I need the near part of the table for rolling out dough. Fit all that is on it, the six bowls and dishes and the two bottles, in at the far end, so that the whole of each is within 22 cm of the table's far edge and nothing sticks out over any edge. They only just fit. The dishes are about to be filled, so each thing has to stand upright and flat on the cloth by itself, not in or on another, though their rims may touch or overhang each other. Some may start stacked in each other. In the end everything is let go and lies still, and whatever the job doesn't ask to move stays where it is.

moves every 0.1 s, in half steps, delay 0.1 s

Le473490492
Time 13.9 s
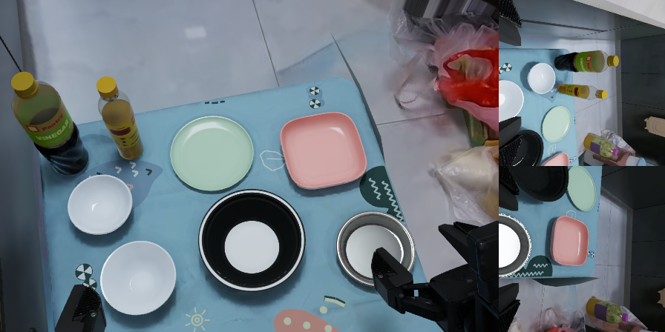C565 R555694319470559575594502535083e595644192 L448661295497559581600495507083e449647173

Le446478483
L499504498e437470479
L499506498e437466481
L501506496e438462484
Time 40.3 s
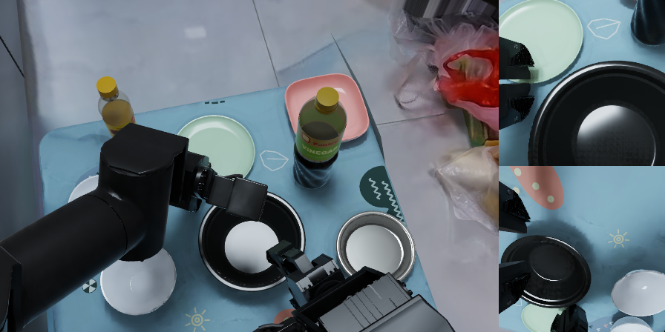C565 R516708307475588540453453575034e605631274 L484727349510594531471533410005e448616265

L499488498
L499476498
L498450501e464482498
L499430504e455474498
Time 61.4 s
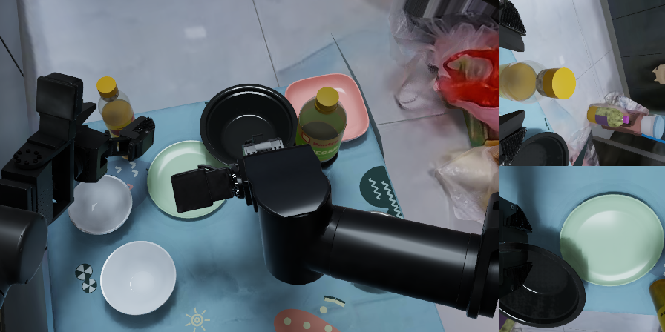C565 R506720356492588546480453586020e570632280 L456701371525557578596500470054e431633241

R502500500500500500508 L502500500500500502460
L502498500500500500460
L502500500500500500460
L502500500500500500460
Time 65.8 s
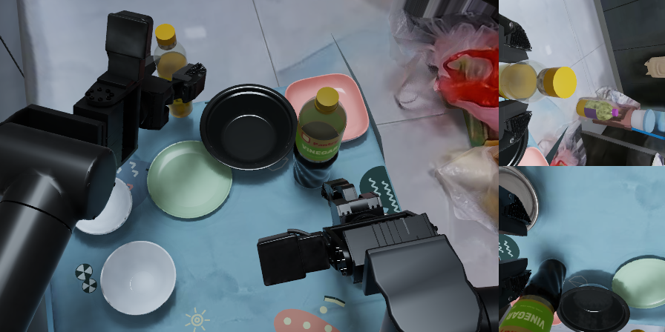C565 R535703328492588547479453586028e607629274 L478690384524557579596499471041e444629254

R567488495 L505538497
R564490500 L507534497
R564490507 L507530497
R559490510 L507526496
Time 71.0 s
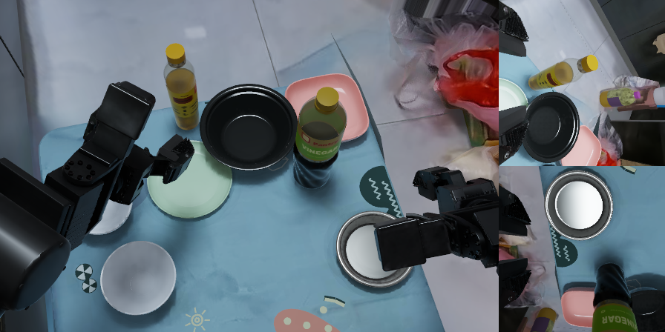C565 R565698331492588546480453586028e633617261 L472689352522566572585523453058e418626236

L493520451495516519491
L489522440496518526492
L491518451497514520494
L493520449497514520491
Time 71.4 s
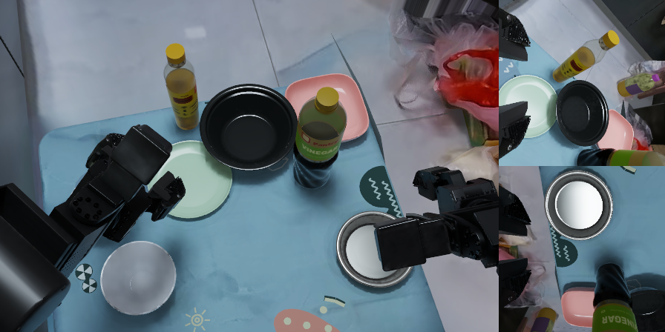C565 R565698331492588546480453586028e633617261 L471692342521570568575533443049e414624233

L487524440496518526493
L493520449495514519494
L491520449495514519491
L489522440496520526492
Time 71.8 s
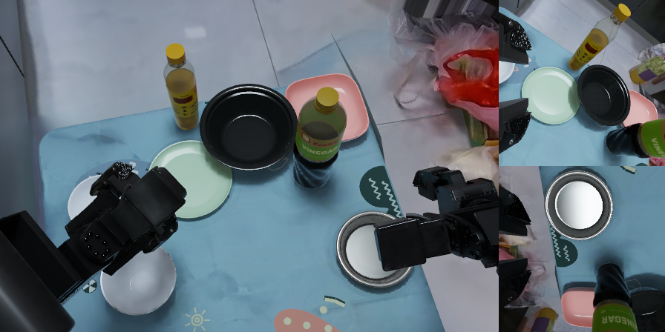C565 R565698331492588546480453586028e633617261 L470695333518574565565541436042e411621230

L491522451495514519494
L493520449497514520492
L489520440498518526494
L491520449495514521495
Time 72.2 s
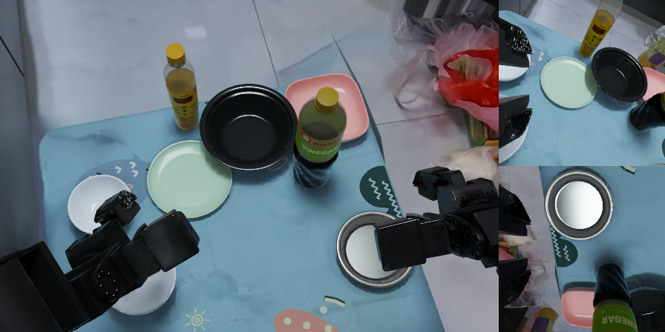C565 R565698331492588546480453586028e633617261 L468698322513577562549550429034e408619229

L491520449495514519500
L489520442496520526500
L492522447495514519500
L492518453498514518500e499500496
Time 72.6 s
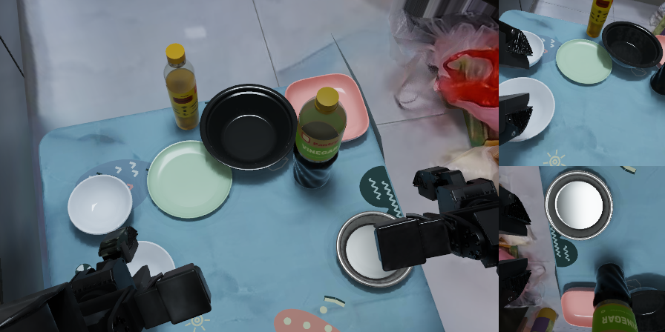C565 R565698331492588546480453586028e633617261 L467702311508580559533554422030e407617229

L489516452497514522500
L492522445495514519500
L499512471497508512500
L497510477498506510500
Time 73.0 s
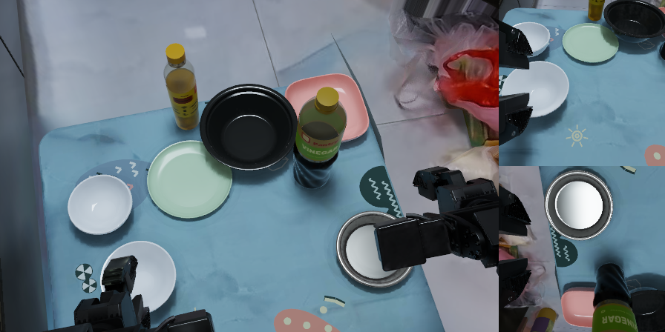C565 R565698331492588546480453586028e633617261 L465706302502582557518556419030e407617229

L497508477498508510500
L498510473498508510500
L497508479498506508500
L498508483499504506500
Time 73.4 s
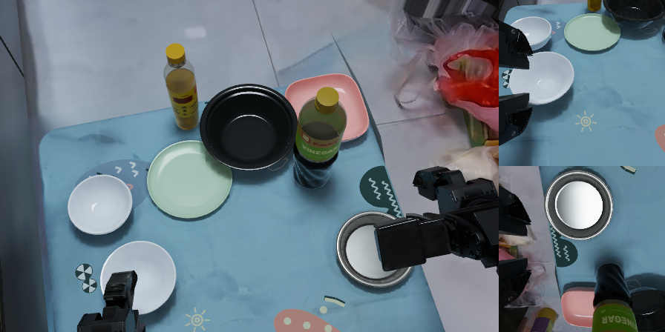C565 R565698331492588546480453586028e633617261 L465707298500583556510556418030e407616230

L497506487499504506500
L499506487499504506500
L499504487499504506500
L499506485499504506500
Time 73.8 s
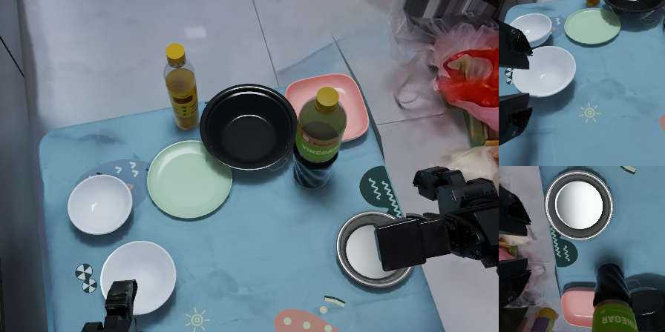C565 R565698331492588546480453586028e633617261 L464708295498583556506556417030e407616230

L498504491
L499502496
hold
hold
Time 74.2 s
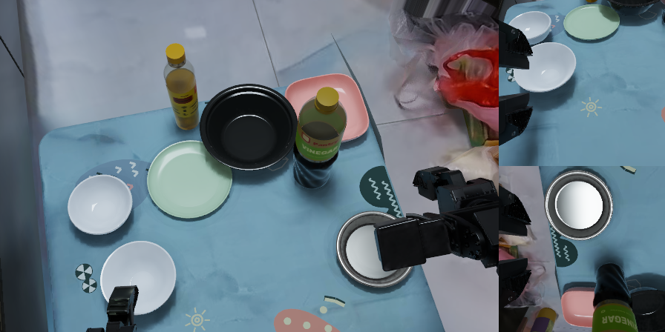C565 R565698331492588546480453586028e633617261 L464708294498583556504556417030e408617231

hold
L496526507
L497548514
L497558512
L498554510
L498542508
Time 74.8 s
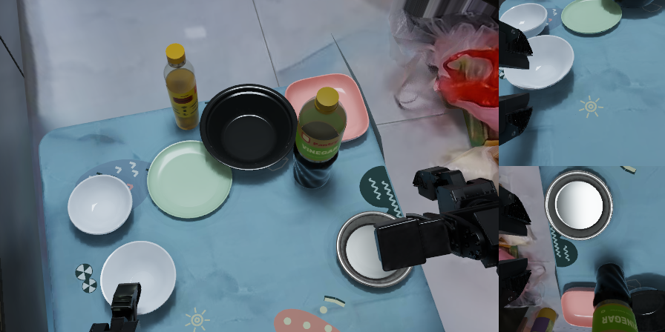C565 R565698331492588546480453586028e633617261 L464717298498583556504556417030e410619232

L499532506
L500518500500500500470
L500508498500500500470
L501504496500500500479
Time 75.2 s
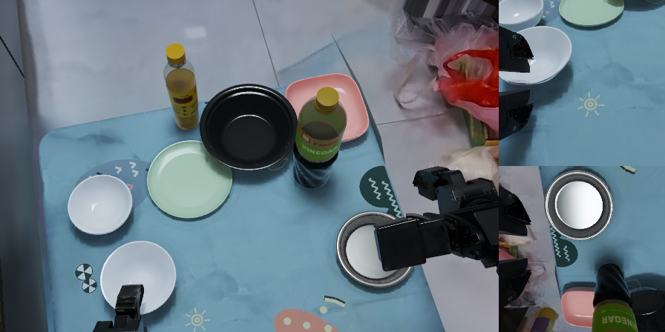C565 R565698331492588546480453586028e633617261 L464721299498583556504556417004e411621232

L499504498
L499504498
L499504498
L499504498
L499480498
L499456498
L501422502
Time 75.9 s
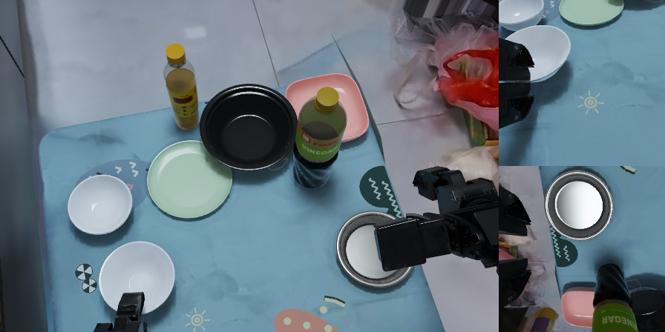C565 R565698331492588546480453586028e633617261 L464718297497583555504555417003e410619232

L501404506
L502434511
L499474512
L497496503
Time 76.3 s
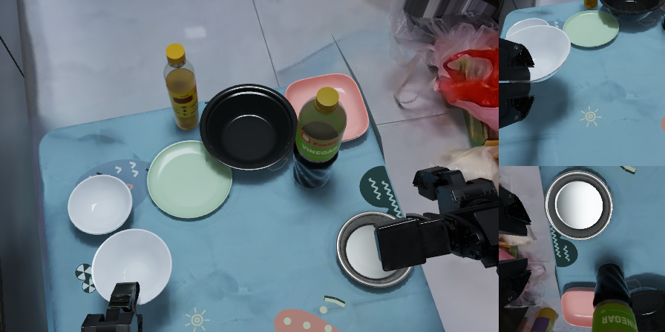C565 R565698331492588546480453586028e633617261 L464706298498583556504556417003e408615233

L498496501
L498496501
L499496504
L499496504
L499496504
L499498504
L499498504
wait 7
L498500524
L499500549500496500498
L498496569501494502498
L501496574502494500498
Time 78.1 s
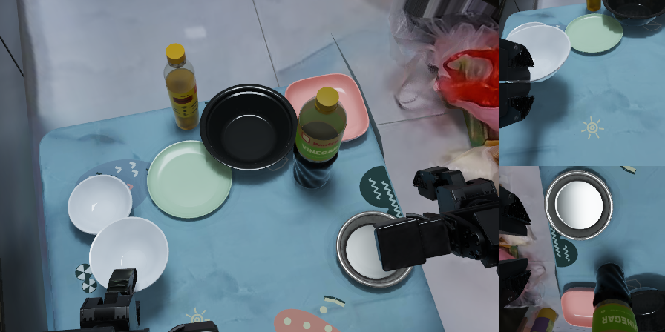C565 R565698331492588546480453586028e633617261 L463706304496583555505555417003e409615236

L499496574502494500498
L497498573502494500498
L499498574502494500498
L497498575
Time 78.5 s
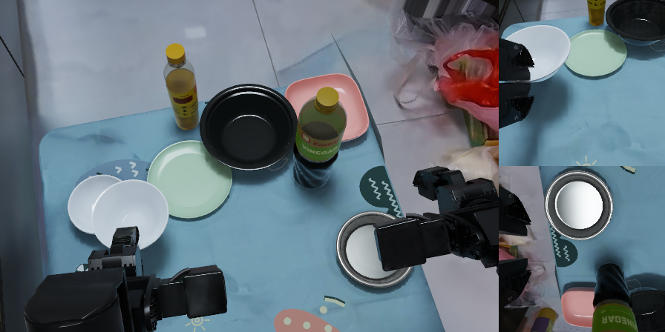C565 R565698331492588546480453586028e633617261 L463706321493583556509556418003e415615244

L499498576502494500498
L497498575501494502498
L501498574502494500498
L499498576502494500498
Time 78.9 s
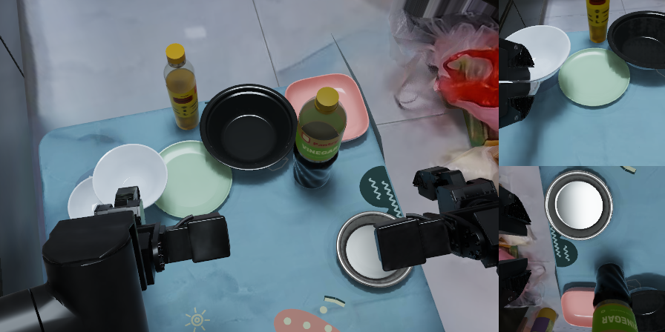C565 R565698331492588546480453586028e633617261 L462706336490582556512557419003e422614251

L497500573502494500498
L498498571501494502498
L498506569500494502498
L500512570502494500498
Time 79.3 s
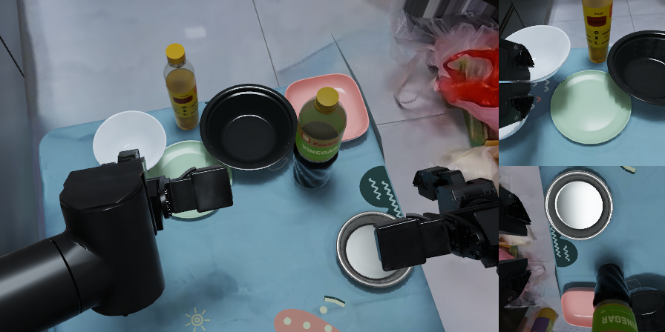C565 R565698331492588546480453586028e633617261 L462707350488582555515557419003e430614257

L498512553
L498526528
L500540508
L500544502
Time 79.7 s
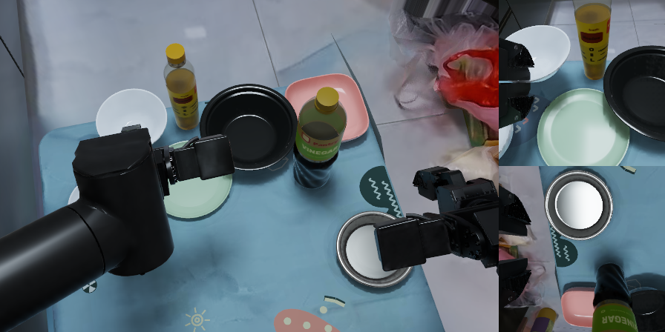C565 R565698331492588546480453586028e633617261 L461710358487582556517558420003e436616261

L502528500
L500522498
L500522498
L501524496
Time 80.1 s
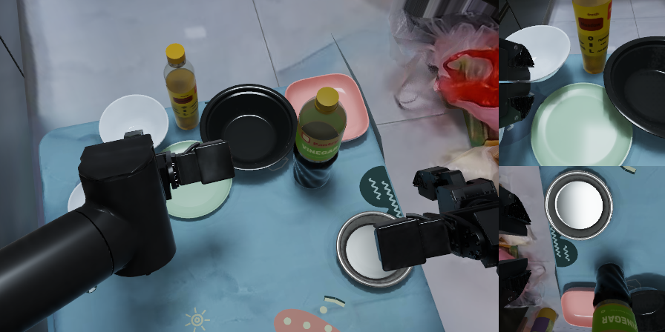C565 R565698331492588546480453586028e633617261 L461716358487582556517558420003e440618261

L501520496
L503516497
L503516497
L503518497
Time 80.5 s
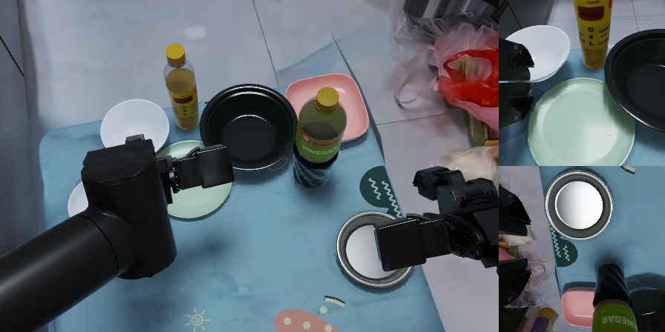C565 R565698331492588546480453586028e633617261 L461718358487582556517558420003e441620260

L501518496
L501514496
L501508496
L502504499
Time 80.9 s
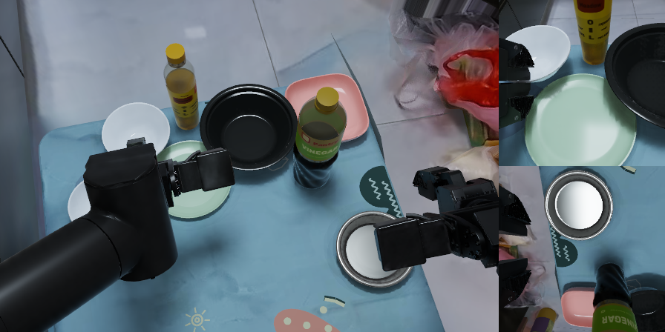C565 R565698331492588546480453586028e633617261 L461721358487582556517558420003e443621260

L502504499
L502504499
L501504496
L501504496
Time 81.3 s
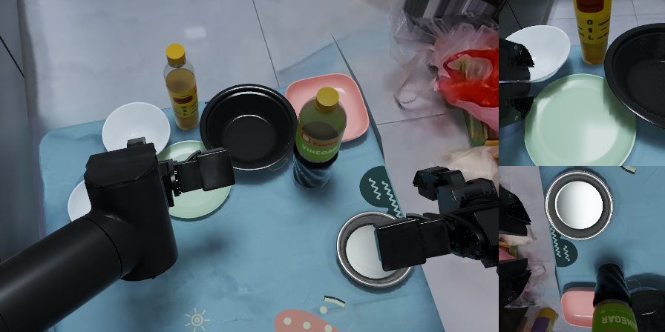C565 R565698331492588546480453586028e633617261 L461721358487582556517558420003e443621260

L501504496
L501504496
L501504496
L501504496
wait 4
L500500500500498500518
L500500500500498500518
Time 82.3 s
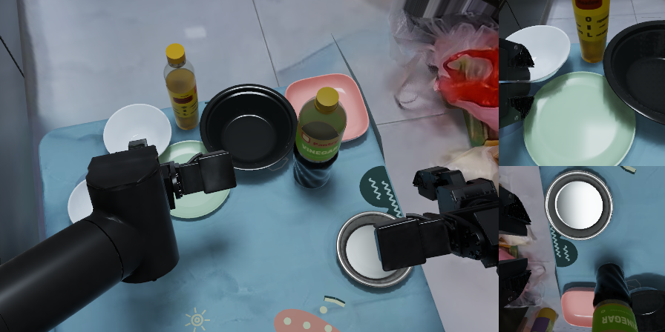C565 R565698331492588546480453586028e633617261 L461721358486582556517558420005e443621260

L502500500498500500514
L502500500498500500506
hold
hold
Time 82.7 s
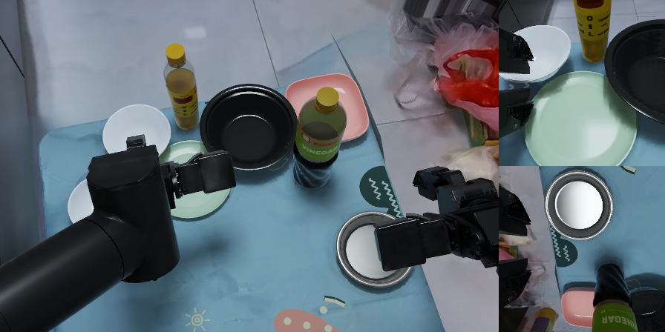C565 R565698331492588546480453586028e633617261 L461721358486582556517557420019e443621260

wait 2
L501484496
L502470490
L500450475499500498500
L495436462497500497500
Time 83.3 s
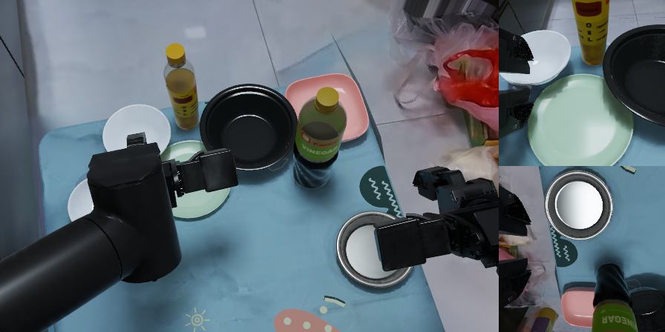C565 R565698331492588546480453586028e633617261 L462717356486582555517557420019e440619260

L483452449491500496506
L475476441487500495506
L472492444486500497500
L472496442486500497505
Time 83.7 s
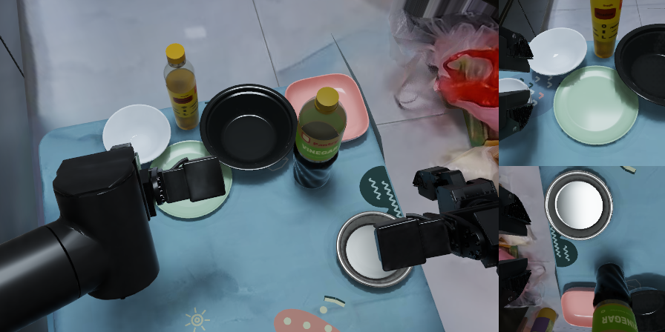C565 R565698331492588546480453586028e633617261 L458710345488586549518551416023e428613257

L474496443487500495500
L471498446489498495500
L481498465492498498500
L486500470492500498500
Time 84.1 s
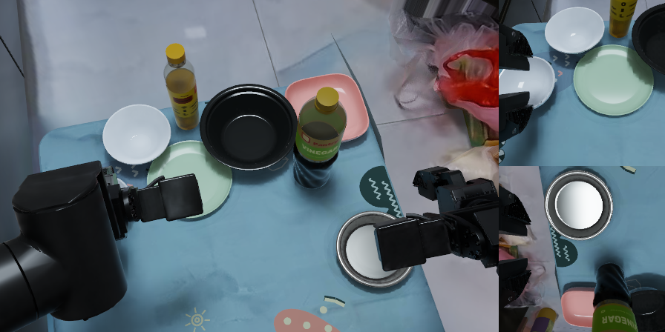C565 R565698331492588546480453586028e633617261 L453709334490590541520543412027e420610252

L490500473494500499500
L486500474494500499500
L490500479
L491498484496500499500
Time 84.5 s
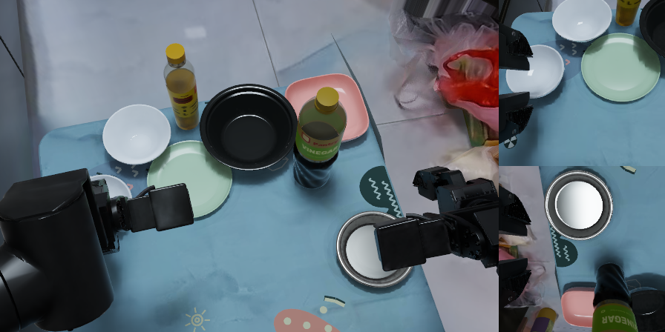C565 R565698331492588546480453586028e633617261 L451709330491592538520539410027e417609251

L493500484
L493500486497500497500
L491500486
L493500486496498499500
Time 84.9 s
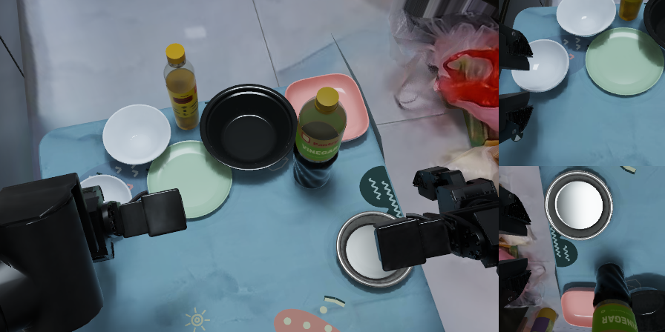C565 R565698331492588546480453586028e633617261 L450709327492593536520537409027e415608249

L496500489
L499500496
hold
hold
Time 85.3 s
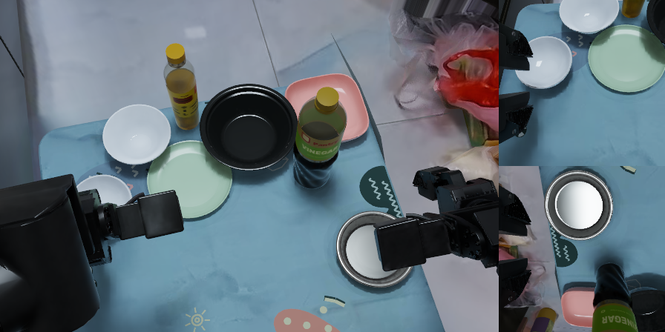C565 R565698331492588546480453586028e633617261 L450709326492593535520536409027e415608249

hold
L498524501
L497548505
L499560504
L501556504
L499542504
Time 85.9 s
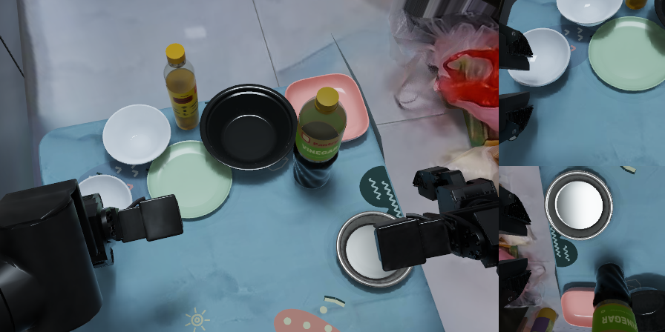C565 R565698331492588546480453586028e633617261 L449717327492593535521536409027e417611249

L500534502
L501518502500502500473
L502508499500502500473
L502502500500500500481
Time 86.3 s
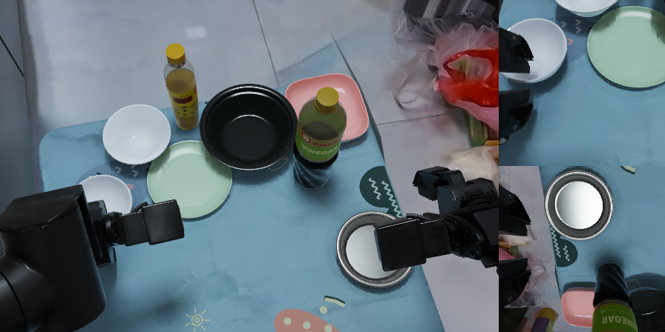C565 R565698331492588546480453586028e633617261 L449722328492593535520536409012e420614250

hold
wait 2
L500488498
L500474498
L501448502
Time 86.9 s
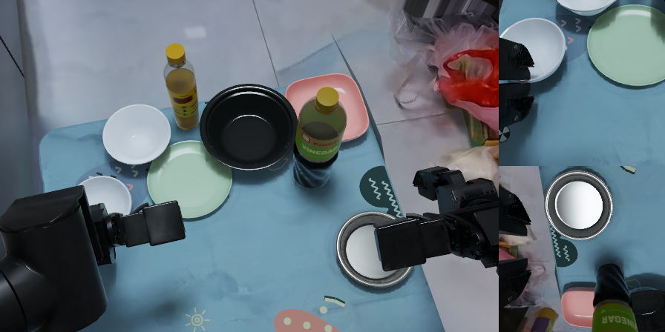C565 R565698331492588546480453586028e633617261 L449721327492594534520535409004e419612250

L498430508
L500424510
L500426510
L500454508
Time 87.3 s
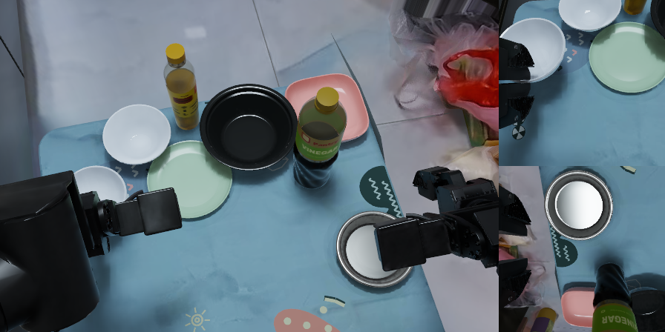C565 R565698331492588546480453586028e633617261 L449709327492594534520535409004e416608249

L500480508
L500496502
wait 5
L486498525
L473500547
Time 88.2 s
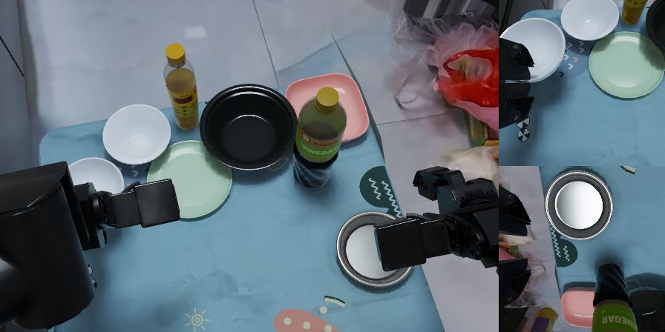C565 R565698331492588546480453586028e633617261 L449706328493594534521535409004e415605250

L463498563
L462500565
L460500567
L474500543
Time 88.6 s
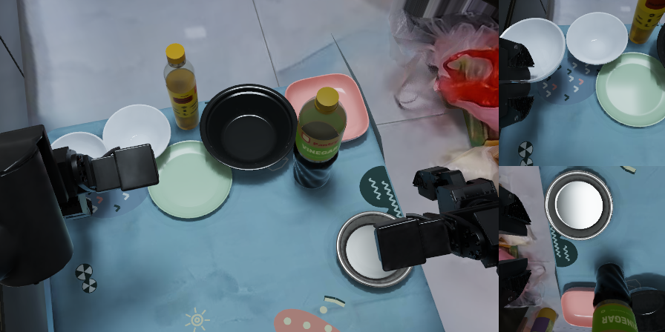C565 R565698331492588546480453586028e633617261 L441705342493594535521535409004e418604254

L474508541
L472518551
L465516552
L480534526
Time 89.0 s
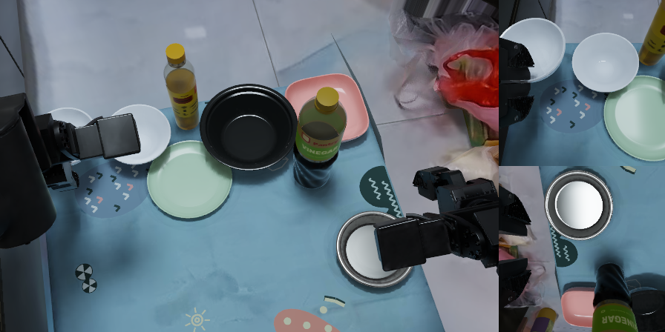C565 R565698331492588546480453586028e633617261 L435707352493593535521536409004e423606258

L491548510
L498552501
L500530500
L500524498
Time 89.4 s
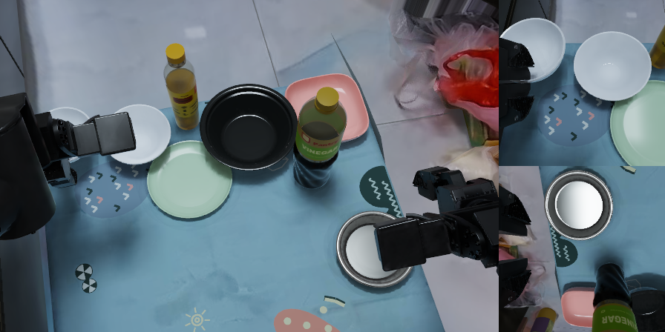C565 R565698331492588546480453586028e633617261 L434714354492593535521536409004e429609260

L500526500
L501528496
L503522497
L502518499
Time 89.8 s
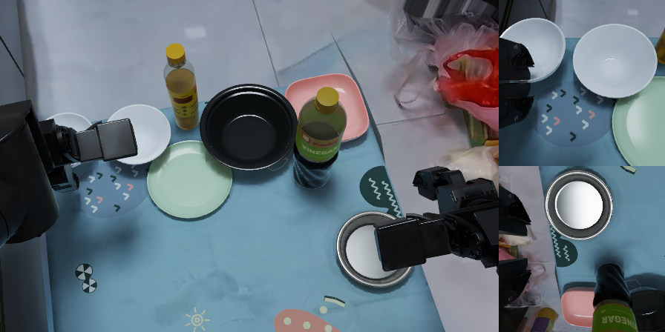C565 R565698331492588546480453586028e633617261 L433718354492593535521536409004e431612260

L502518499
L500518498
L502516499
L502514499
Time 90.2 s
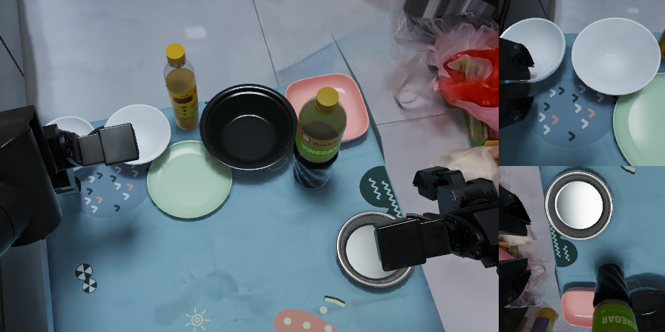C565 R565698331492588546480453586028e633617261 L433721353492593535521536409004e433613260

L502508499
L502504499
hold
hold
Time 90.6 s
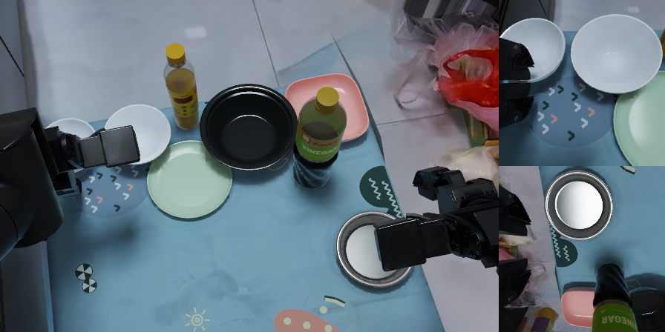C565 R565698331492588546480453586028e633617261 L434722353492593535521536409004e434614260

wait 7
R504500501 L500502500502500499517
R508500502 L500502500502500499517
R510498502 L499480494500500500514
R509498504 L498460491498500500506
